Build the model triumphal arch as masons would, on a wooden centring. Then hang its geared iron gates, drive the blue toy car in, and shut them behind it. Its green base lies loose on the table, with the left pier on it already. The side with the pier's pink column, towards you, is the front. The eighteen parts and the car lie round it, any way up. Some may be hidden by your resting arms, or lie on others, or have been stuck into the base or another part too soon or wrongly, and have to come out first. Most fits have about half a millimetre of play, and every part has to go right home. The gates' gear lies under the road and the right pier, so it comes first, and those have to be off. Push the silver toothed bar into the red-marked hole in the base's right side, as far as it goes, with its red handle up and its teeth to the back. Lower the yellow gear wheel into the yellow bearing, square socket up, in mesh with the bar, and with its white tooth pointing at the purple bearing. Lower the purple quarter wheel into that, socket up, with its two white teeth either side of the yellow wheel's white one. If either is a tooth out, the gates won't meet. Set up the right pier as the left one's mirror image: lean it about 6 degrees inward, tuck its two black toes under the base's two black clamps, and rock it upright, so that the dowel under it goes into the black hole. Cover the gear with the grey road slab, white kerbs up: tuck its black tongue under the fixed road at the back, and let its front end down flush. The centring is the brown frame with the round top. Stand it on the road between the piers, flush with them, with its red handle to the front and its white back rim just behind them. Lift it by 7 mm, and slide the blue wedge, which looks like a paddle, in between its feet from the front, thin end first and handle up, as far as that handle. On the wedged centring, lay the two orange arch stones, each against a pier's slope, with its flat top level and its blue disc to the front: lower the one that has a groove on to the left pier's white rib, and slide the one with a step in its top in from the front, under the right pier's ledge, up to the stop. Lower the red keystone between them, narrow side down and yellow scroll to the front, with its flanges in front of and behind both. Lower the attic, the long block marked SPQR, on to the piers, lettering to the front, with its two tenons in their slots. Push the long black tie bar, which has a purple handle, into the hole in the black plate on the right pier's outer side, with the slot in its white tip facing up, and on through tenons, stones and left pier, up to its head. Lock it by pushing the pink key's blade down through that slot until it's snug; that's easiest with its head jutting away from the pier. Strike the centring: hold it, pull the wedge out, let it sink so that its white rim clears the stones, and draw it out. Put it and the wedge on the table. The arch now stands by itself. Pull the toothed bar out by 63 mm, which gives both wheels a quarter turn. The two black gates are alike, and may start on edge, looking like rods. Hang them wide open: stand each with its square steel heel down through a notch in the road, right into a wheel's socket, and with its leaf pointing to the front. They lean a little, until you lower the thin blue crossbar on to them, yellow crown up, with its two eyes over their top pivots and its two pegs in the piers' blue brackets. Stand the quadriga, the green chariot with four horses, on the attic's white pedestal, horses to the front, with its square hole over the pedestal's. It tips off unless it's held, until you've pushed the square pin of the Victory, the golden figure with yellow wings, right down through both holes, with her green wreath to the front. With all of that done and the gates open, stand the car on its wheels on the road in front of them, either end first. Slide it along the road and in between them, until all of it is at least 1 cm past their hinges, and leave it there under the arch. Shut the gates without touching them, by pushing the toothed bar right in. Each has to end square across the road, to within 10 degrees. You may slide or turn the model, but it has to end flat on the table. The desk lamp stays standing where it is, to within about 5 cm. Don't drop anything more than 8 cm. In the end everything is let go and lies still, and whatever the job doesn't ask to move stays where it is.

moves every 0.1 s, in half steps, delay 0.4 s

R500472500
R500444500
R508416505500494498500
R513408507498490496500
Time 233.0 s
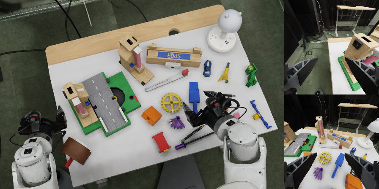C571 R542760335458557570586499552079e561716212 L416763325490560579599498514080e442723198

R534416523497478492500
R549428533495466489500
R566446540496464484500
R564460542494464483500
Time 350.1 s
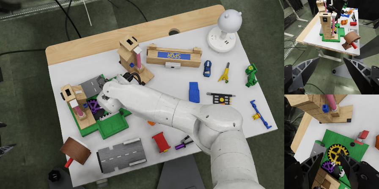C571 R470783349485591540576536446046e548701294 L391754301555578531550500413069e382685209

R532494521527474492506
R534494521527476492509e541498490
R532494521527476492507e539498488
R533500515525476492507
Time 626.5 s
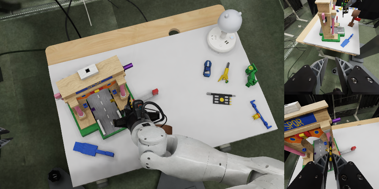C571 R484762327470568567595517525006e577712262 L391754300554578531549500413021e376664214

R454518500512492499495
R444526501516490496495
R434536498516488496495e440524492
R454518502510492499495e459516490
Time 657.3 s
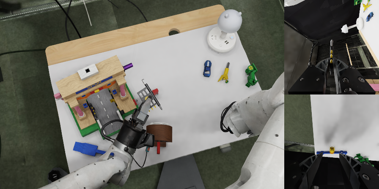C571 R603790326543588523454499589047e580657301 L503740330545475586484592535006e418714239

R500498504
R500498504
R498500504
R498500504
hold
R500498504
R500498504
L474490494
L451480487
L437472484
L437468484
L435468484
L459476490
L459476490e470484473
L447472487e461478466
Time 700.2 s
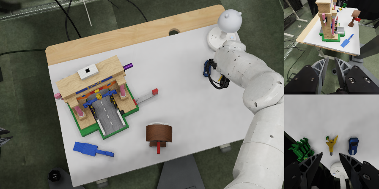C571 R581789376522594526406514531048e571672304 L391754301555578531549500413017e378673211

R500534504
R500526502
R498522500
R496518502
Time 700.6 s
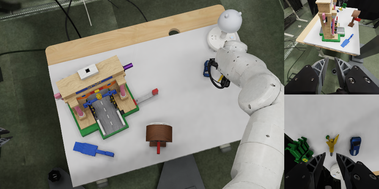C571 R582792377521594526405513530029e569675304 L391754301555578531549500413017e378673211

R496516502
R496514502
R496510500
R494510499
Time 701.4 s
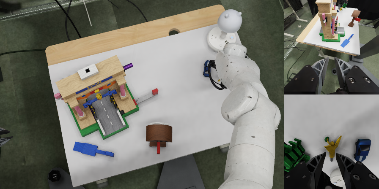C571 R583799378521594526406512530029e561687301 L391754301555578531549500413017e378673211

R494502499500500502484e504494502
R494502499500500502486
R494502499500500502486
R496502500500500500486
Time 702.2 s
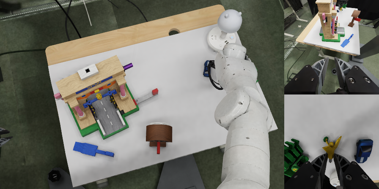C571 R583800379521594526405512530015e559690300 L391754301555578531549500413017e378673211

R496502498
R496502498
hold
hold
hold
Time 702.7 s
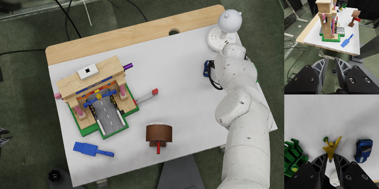C571 R583800379521594527405512530015e559690300 L391754301555578531549500413017e378673211

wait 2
R498480500
R498458500
R494436501500500504490
R493426507500502504490
R472436497495504508490
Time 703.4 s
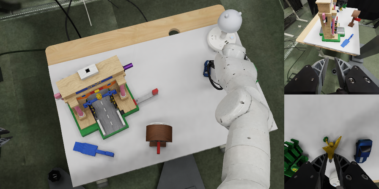C571 R583800378521594526405512530015e560688301 L391754301555578531549500413017e378673211

R455446490491504511490
R443452483489504513490
R468468495495504508490
R468470495495504508490
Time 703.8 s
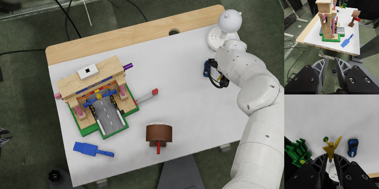C571 R579789375518596522405511530015e570673304 L391754301555578531549500413017e378673211

R457466484489504511490
R441458482489502515490
R465468493495502508490e515488493
R465468491493504507490e515492493 L514488503502502500500
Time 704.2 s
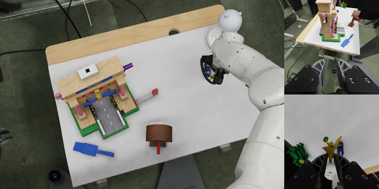C571 R570784372512598515405507531015e573667304 L391754301555578531549500413017e378673211

R456468480489504511490 L527478507502506498500
R446462477487504513490 L533472509504508498500
R465470491493502507490 L521480510
R463470492493502507490 L529472511504506498511
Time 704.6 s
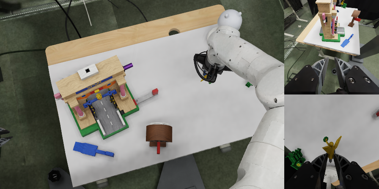C571 R560777367505600507406502533015e575663304 L392754301555578531549500413017e378673211

R454466482489504511490 L541462514506508497511
R442460480489504513490 L552452519509510495506
R463472490493502507490 L533468511506506497500
R463472488493502507490 L533468511506508499506
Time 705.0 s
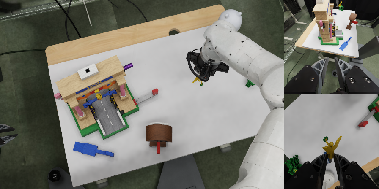C571 R552772363498600499406499535015e576661303 L397750302557577530545501411019e377672211

R452466481489502511490 L543462514506510499506
R440458480487502513490e500500500 L552454519508510497500
R461472490493502507490e502504498 L537468512504506496500
R461478484493502509490 L537468512504508496507
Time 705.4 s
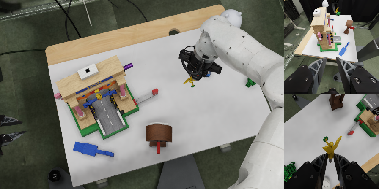C571 R542767358491599491407495537015e576659304 L405743305560574530540504408029e377671211

R458472476487504509490 L545462514506510497507
R442460478487504513490 L554454519508512497500
R459472490493502509490 L537468512506508499500
R461474488493502507490 L537468512506508499505
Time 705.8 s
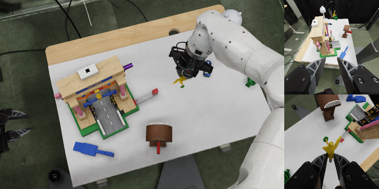C571 R531760353483597483409491539015e575658304 L414736307564572528534506406036e377671212

R452468479489502509490 L543462514506508497505
R438460478489502513490 L554452519508510497500
R459474488493502507490 L535468511506508499500
R461474488491502507490e496508502 L537468512506508497500
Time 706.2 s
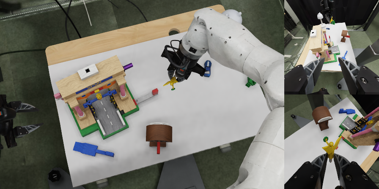C571 R523755350476594476410488542015e575657304 L422729310567569527529510405040e377672214

R450466481489502511490e494510501 L545462514506510497500
R440466476487504513490 L555452517508512497500
R463480482491502507490 L535468511506508499500
R461476484491502507490 L535468511504506498500
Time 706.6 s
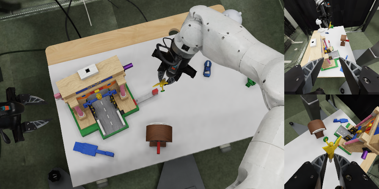C571 R514749345469590470412485545015e573656305 L430722312569567526524513404044e378673217

R450468479489504509490 L545462514506508497500
R438462474487502513490 L555452517509512495500
R459474484491500509490 L535468511504508498500
R461476486493502507490 L531472511506506499500
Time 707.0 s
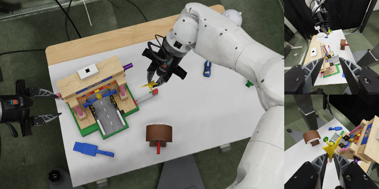C571 R504743341462585463414482548015e572657306 L439716315572565524518516403044e379675221

R452470479489504509490 L537472512506508499500
R440464474487502513490 L545466512506510497500
R461478484491502507490 L529476509504506498500
R461478482491502507490 L522496506
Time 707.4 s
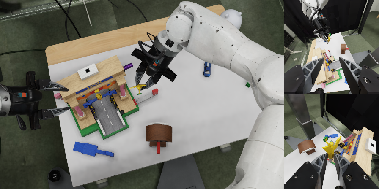C571 R494737336455579457416480551015e570657306 L447709317575562522513519403044e380676227

R450468477489502511490 L526508506
R442466474487502511490 L532512505500502498500
R460478482491502507490 L522508504
R467482487493502505490 L508504501
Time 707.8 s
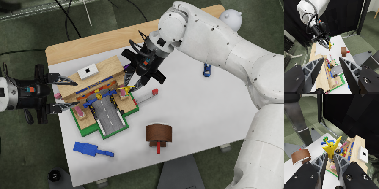C571 R485731332449572453419479555015e568658307 L454704319577560521509523403044e381677231

R469480489493502507490
R469480489493500507490
R475486490495502506490
R480490494496502504490
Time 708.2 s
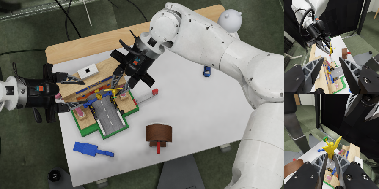C571 R476725328444564448421478558015e565658308 L458705320578560520508523403044e382679234

R484490495
R486492497498500502490
R488492497
R488492499498502502490
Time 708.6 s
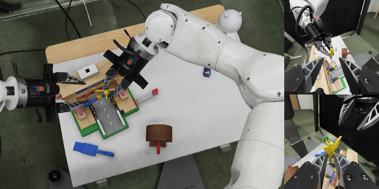C571 R471722325440560446423477559015e564659309 L458705320578560520508523403044e382679234

R488492499
R488492497498500504490
R492494499
R496500502
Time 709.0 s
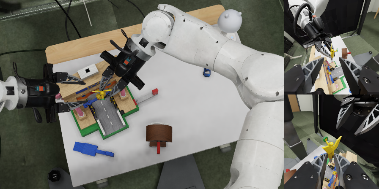C571 R468721324440558445423477560015e563659309 L458705320578560520508523403044e382679234

hold
hold
R500498504
R500498504
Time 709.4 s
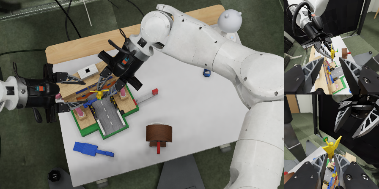C571 R467720323439556444424477561015e563659309 L458705320578560520508523403044e382679234

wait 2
L514512501502500500482
L526522504502500500482
L534524499500504498490
L530518501
L522514502
L518510502
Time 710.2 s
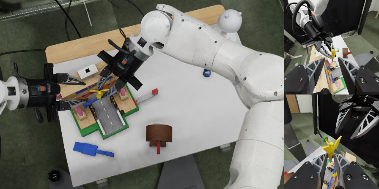C571 R467720324439556444424477561015e563659309 L459707321577560522509524403032e383680234

L514508501
L514508501
L514508501
L514508501
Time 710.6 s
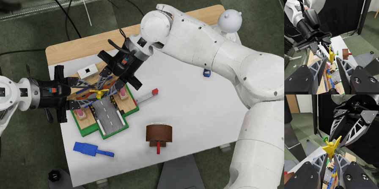C571 R467720324439556444424477561015e562659309 L464710322578559521508524403027e384682236

L514508501
L508506501
L504502500500500500473
L502500500500500500473
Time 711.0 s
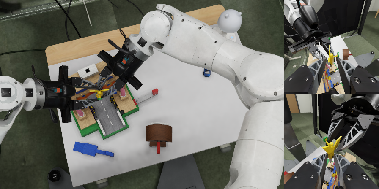C571 R467719324439556444424477561015e562659309 L467712322578559521508524403027e385683237

L502500498500500500486
L502498498500500500486
L502498498500500500486
hold
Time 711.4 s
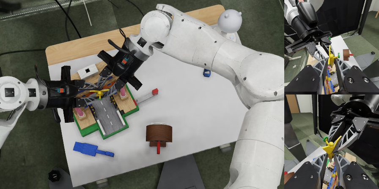C571 R467719324439556444424477560015e562659309 L468713323578559521508524403015e386683237

hold
hold
hold
R500500500500502500514
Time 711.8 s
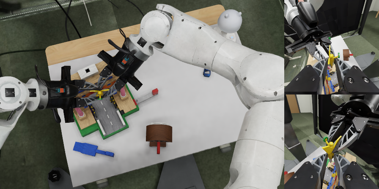C571 R467719324439556444424477560015e562659309 L468713323578560521508524403015e386683237

R500500500500502500511
R500500500500500500508
hold
hold
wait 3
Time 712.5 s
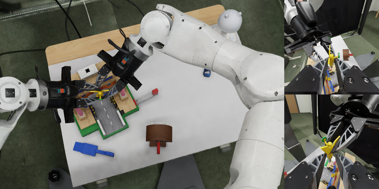C571 R466719324438556445424476561024e563659309 L468713322578560521508524403015e386683237

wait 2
R511492509
R522482518
R537472534502502498500
R550468543504502498500
R541474536
R546502524513500495500
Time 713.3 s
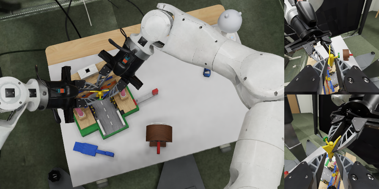C571 R468718325439556444424477560024e563659309 L468713322578560521508524403015e386683237

R559524516519498490500
R567530516521498488500
R545518512515500493500
R545518512515500493508
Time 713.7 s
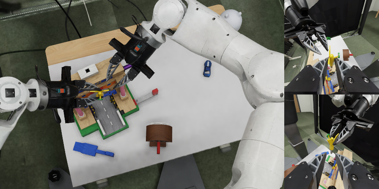C571 R476714330440558445423476559024e566657308 L468713322578559521508524403015e386683237

R557526513519498492508
R567530514521498490500
R545520510515498493500
R545520510515498493500 L482500504498496498490
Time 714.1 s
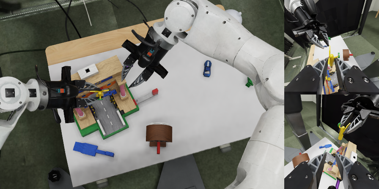C571 R486720333445569452420475555026e572654306 L468713322578559521508524403015e386683237

R557528511519498492500 L463498509494492495490
R569532513521498490500 L451500509492488497490
R545518508513500493500 L467500505496490500490
R543518508513500493507 L457500506494488497490
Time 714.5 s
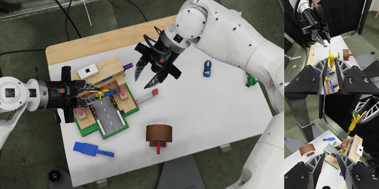C571 R497725335451578460417473549032e578653302 L468713322578559521508524403015e385683237

R555526513521498490507 L441498510490484495490
R569532513521498490500 L424498517490480495490
R546520506513500495500 L451500509494488497490
R546522506513500493500 L451500507492488497490
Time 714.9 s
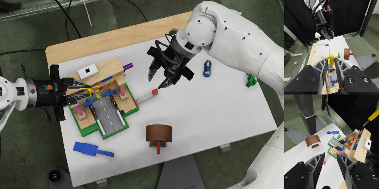C571 R508730337457585469415473544033e584653298 L460712324578558524515520403015e384682234

R555528511519496490500 L441498510490484495490
R567534510521498490500 L424498515490480497490
R546522504513500495500 L451500507492488497490
R546524502513500493507 L451498509492488497490
